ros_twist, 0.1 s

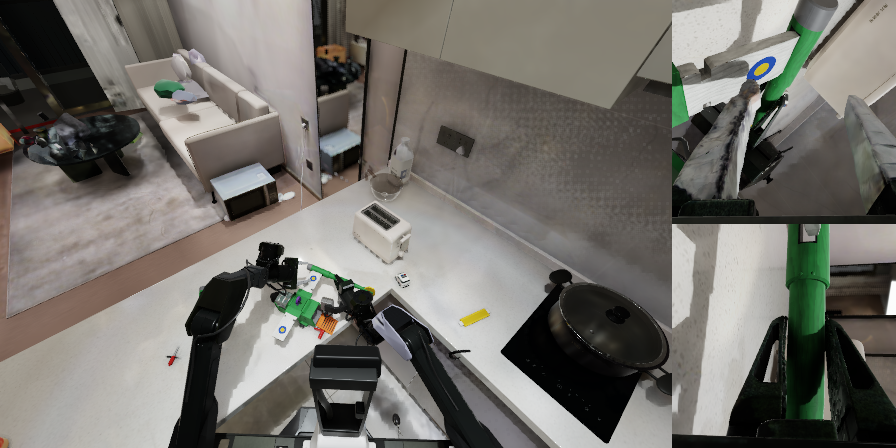R 528 25 78, 87 48 -11, 16 -8 98, 21. L 516 139 130, 49 -57 -65, 79 -2 61, 56. Camera -50 2 966, 70 3 -72, 4 -100 0

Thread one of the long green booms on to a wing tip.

right_twist: {linear: {x: 0.030, y: -0.006, z: 0.007}, angular: {x: 0.01, y: -0.01, z: 0.03}}
right_gripper: {position: 0.008}
left_twist: {linear: {x: 0.000, y: 0.000, z: 0.000}, angular: {x: 0.00, y: 0.00, z: 0.00}}
left_gripper: {position: 0.056}
